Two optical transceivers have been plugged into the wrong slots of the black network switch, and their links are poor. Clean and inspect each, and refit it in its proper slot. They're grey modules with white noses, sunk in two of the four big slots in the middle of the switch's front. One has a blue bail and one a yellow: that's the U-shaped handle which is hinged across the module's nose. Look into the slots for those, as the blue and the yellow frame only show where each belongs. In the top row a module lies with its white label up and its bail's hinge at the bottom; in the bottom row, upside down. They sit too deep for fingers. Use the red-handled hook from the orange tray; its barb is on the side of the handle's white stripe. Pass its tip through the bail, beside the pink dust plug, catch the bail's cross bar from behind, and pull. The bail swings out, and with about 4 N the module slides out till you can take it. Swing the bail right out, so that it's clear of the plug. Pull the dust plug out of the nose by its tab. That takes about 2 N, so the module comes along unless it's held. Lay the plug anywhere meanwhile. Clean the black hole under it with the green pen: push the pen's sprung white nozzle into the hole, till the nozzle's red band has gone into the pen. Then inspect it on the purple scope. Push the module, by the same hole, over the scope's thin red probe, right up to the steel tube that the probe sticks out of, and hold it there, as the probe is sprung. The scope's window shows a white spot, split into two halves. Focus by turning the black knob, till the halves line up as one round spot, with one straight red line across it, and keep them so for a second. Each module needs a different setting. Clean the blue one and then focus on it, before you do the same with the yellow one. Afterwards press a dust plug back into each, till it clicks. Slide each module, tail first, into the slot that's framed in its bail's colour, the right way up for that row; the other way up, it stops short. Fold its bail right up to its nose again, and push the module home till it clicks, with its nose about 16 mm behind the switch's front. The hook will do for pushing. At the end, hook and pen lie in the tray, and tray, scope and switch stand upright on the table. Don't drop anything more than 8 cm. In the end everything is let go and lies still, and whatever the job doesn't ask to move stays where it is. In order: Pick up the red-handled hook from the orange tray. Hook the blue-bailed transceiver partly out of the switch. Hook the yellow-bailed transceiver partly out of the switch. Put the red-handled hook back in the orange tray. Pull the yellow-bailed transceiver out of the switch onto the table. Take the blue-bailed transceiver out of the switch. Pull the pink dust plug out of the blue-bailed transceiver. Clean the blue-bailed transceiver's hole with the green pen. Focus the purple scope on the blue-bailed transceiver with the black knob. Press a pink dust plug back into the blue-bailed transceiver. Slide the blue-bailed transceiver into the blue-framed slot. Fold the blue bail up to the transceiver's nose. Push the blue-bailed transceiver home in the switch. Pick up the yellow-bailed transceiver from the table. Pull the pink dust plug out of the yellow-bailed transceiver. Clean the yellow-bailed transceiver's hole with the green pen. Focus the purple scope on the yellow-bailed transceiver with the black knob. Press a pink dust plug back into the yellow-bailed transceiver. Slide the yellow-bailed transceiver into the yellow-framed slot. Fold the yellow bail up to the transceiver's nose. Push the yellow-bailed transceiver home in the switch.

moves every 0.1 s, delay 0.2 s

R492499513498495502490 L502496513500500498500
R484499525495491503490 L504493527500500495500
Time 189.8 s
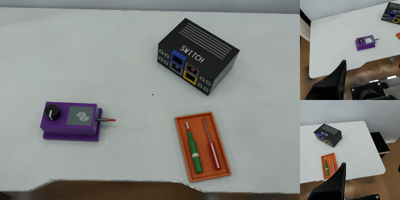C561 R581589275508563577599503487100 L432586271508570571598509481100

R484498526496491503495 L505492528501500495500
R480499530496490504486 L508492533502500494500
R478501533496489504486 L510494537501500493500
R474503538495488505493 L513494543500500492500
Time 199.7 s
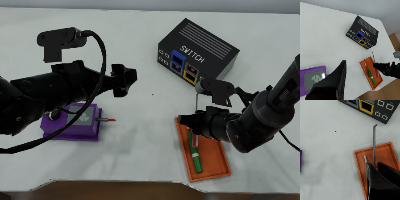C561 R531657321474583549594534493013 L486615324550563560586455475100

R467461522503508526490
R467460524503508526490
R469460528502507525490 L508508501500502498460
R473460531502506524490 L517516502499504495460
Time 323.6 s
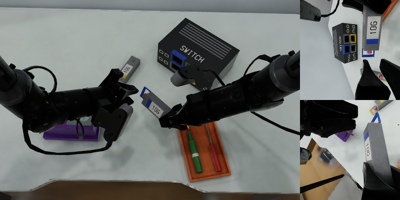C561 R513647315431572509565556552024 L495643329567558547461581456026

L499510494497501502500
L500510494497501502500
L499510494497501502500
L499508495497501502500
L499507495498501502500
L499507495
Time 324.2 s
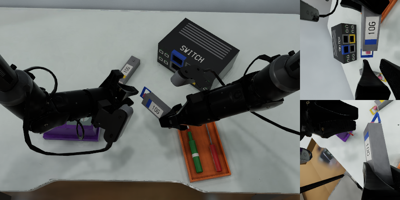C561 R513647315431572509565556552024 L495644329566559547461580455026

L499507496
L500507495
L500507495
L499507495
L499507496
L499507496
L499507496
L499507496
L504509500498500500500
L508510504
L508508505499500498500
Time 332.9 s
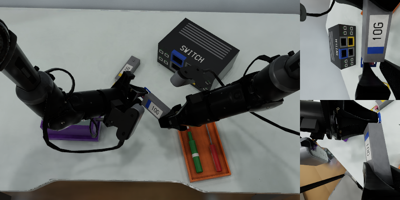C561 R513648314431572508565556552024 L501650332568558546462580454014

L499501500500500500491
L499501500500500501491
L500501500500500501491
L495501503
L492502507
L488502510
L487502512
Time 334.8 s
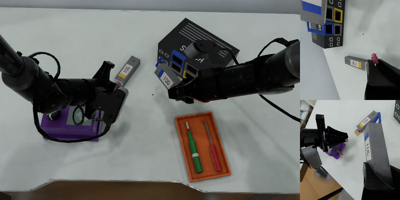C561 R520640332434569529574553541024 L484657341548574547463565434010

R524484534504514499490 L480506515492484504491
R523485531504513499490 L481505514492484504491
R524485530503514499490 L479506512490482504491
R525484530503514499490 L477507510489480504491
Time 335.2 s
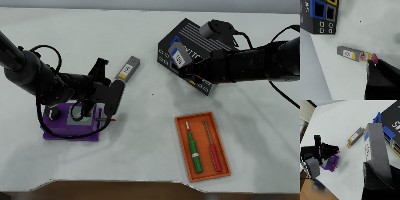C561 R527634343438567541579552532024 L479661344537581545470556423010

R519490521502510499490 L476507508487478504491
R512495512501506498490 L475506506487477504491
R506500504500503498490 L477506506486476503491
R504502502 L479506506486476503491
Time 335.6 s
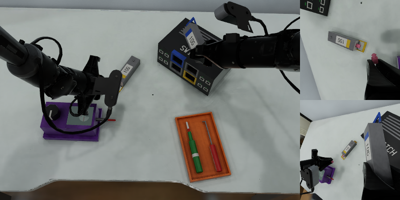C561 R532630350443566549582552525024 L472663345523589540483544412010

R503502501 L482506510486476502491
R503502501 L483507512486476502491
R503502501 L486507517486476502491
R503502501 L488507521486476501491
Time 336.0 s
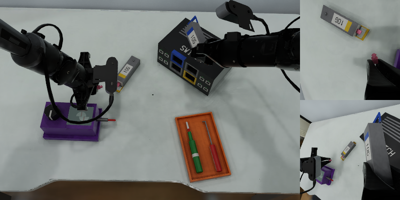C561 R532630350443566550582552525024 L466665347510595530504530405010

R503502501 L492507526486476499491
R503502501 L494507530486476498491
R503502501 L498505529485477496491
R502502501 L500503527485478495491
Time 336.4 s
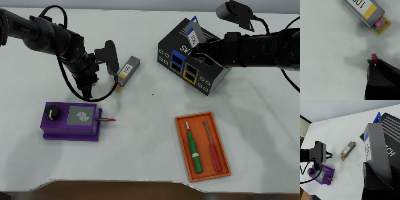C561 R532630350444566550582552524024 L464668356503598518527516405010

L500501515489485495491
L501507508492489496491
L501512504494493497491
L502514505496494497491
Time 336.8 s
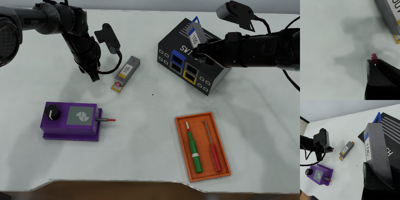C561 R533630351445567550583551524024 L464670362504600506544503411010

L501512504496495497491
L500509505497495498491
L500507505499496498491
L500506504
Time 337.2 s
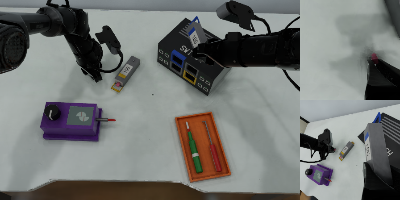C561 R533630351445567550583550524024 L464675363506600502548499412010

L500506504
L500507505
L500506504
L500505502
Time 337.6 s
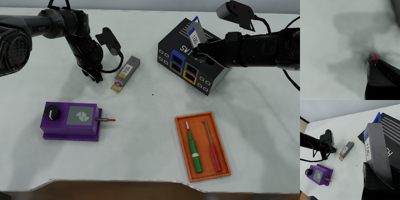C561 R533630351445567550583550524024 L464676364506600502549499413010

L499505501
L499505501
L499505501
L499505501
L499505501
L499505501
L499505500
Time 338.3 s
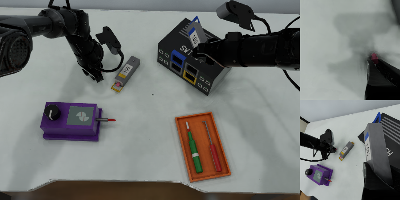C561 R533630351445567550583550524024 L464676364506600502549499413010

L499505500
L499505499
L499505499
L499505498
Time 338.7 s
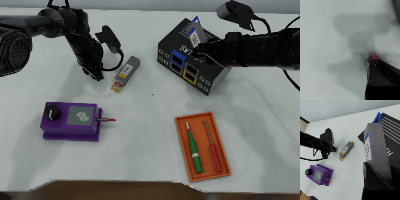C561 R533630351445567550583550524024 L465676365507600503550499414010

L499505498
R506499505500501501490 L499505498499500500514
R512499510501502502490 L499505498499500500513
R516498514501503503490 L502492496499500501510
R518499514501503504490 L504478494
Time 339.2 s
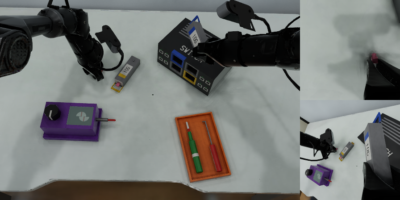C561 R535629353446566552583551522024 L465676365508600503551498414021

R511500508500501503490 L515472489498495501511
R504502502 L527466488498492501511
R499503499 L534465490499490501506
R498503497 L538469487499489501500
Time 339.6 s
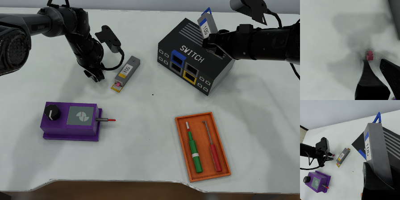C561 R540629356447564555583552520024 L469672362507600501557496418031

R498503498 L539473484499487502500
R499503498 L538475483499486502500
R499502498 L539479481499485502500
R498502497 L539481480499485502500
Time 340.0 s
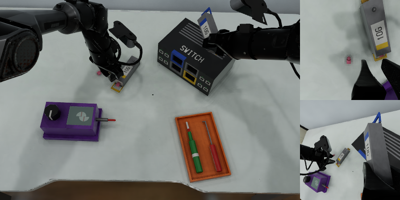C561 R540629356446564555583552520024 L479667357506600500568496426031

R499503497 L536483481500485502500
R498503498 L536486479500485502500
R498502498 L537487479501485502500
R499502498 L534488480501486501500
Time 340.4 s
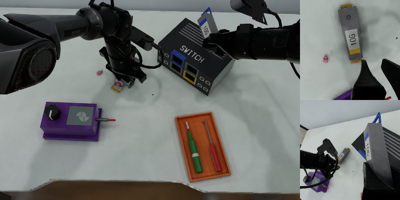C561 R540629356446564555583552520024 L491665350504600498580496440031

R498503497 L534488477501485502500
R498503498 L535488475501484502500
R498503498 L532489476501485502500
R498502498 L533489475502485502500
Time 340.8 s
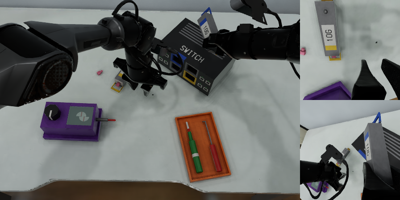C561 R540629356446564555583552520024 L502665343502600499589498455031

R499502498 L533489474502485501500
R499502498 L530490476502486501500
R498503497 L530490473502485501500
R498502498 L530490471503484502500
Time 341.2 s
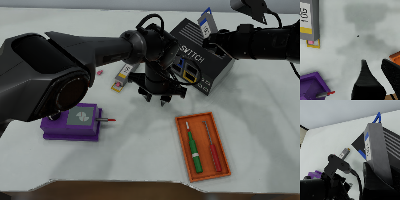C561 R540629356446564555583552520024 L512664334501600500596499472031

R498502497 L527490473503485502500
R498502498 L528491471503485501500
R498502498 L528491469503485501500
R499502497 L525491472503486501500
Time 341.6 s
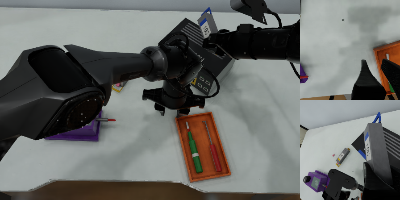C561 R540629356446564555583552520024 L521664325499600501599501489031

R499502498 L524492471504486501500
R498502498 L522492473504487500500
R498503497 L519492476504488500500
R498502498 L516493480503491500500
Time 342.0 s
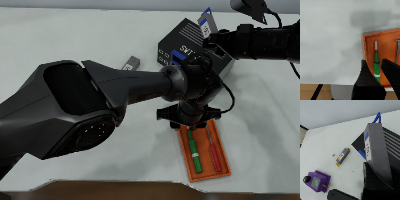C561 R540629356446564555583552520024 L528663315498600504600502507031

R498502498 L510493487502494500500
R499502498 L506498493502497500500
R498502498 L504501497
R498503497 L504503498
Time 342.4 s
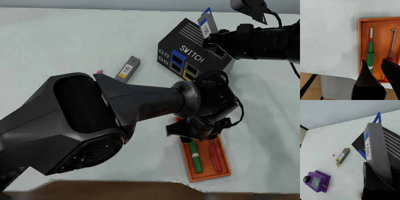C561 R540629356446564555583552520024 L532664310498600505599502516031

R498502497 L505503498
R499502498 L506502499503501499500
R498503498 L508501500503500499500
R498502498 L509501500503500498500
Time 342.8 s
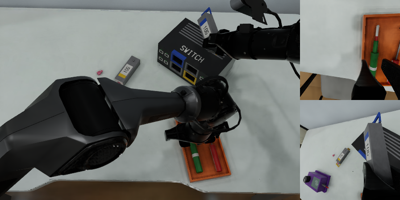C561 R540629356446564555583552520024 L531667308496600504598504518031

R498502497 L508499500502501498500
R499502498 L508496501503502498500
R498502498 L507493501503502498500
R498502497 L507492501502502499500
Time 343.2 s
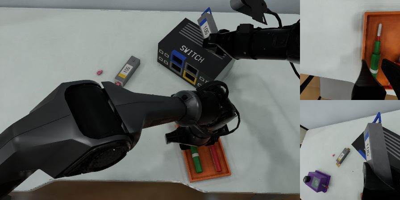C561 R540629356446564555583552520024 L531669308496600504598503519031

R499502498 L506492501502502499500
R498503497 L506492501
R498502498 L506492501502502499500
R498502497 L506492501502502499500
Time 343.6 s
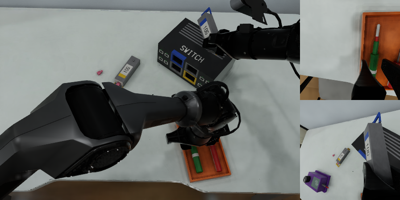C561 R540629356446564555583552520024 L532669308496600505598503519031

R499503497 L505492501502502499500
R498503498 L505492500502502499500
R498502497 L505493500502502499500
R498502498 L505493500
R498502497 L505493500
R499502497 L504492500
R498503498 L504492500
R498503498 L506477501502502499500
R498502497 L507462502503502499500
R499502497 L507468502503502499500
R498502497 L506478502503502499500
R498502498 L505491501502502499500
R499502498 L504496501
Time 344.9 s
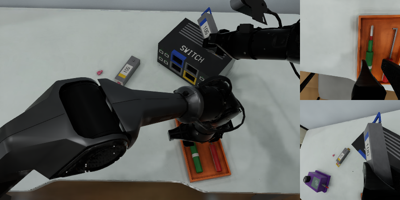C561 R540629356446564555583552520024 L533664309498600506598501519031

R498502497 L504498501
R498502498 L504501502
R498502498 L504499502
R498502498 L505496503503502499500
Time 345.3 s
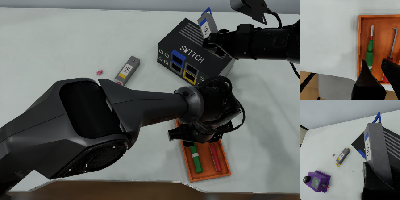C561 R540629356446564555583552520024 L532666308497600505598502519031

R498502497 L506493503503502498500
R498502497 L506492503503501498500
R499502498 L506492503503501498500
R500503498 L505492502
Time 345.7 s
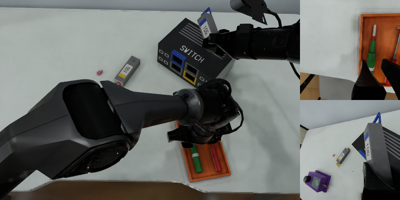C561 R539629356446564555583552520024 L532667309497600506598502519031

R499503498 L505492502
R499503498 L504492501
R499502498 L504492501
R500502498 L504492501
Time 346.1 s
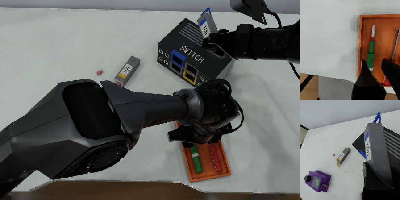C561 R539629356446564554583553521024 L532667309497600506598502519031

R499502498 L504492501
R499502498 L504491501
R499502498 L504491501
R499502498 L504492501
R499502498 L506497503503503499500
R500502498 L507502505504503498500
R500502499 L507502505504503498500
L507502504504502498500
L506501503503502498500
L506501503503502498500
